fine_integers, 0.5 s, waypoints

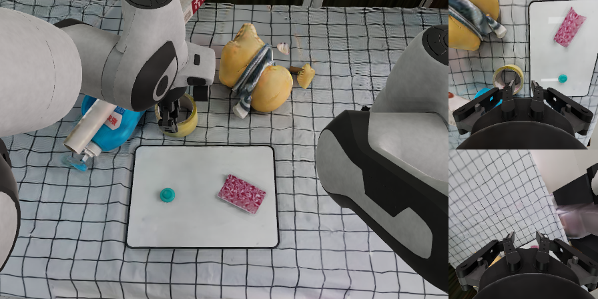R 410 -253 199, 0 0 -100, -90 44 0, 52. L 571 86 91, 0 0 -100, -100 0 0, 40. Camera 118 -39 869, 44 2 -90, 5 -100 0
41037,-25348,19930,16556,-26697,69,5158,57058,8558,9051,22241,-22148,-62,3960

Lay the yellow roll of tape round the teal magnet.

40175,-25520,20170,16746,-26546,-45,5208,57088,8568,9108,22267,-22155,-42,3971
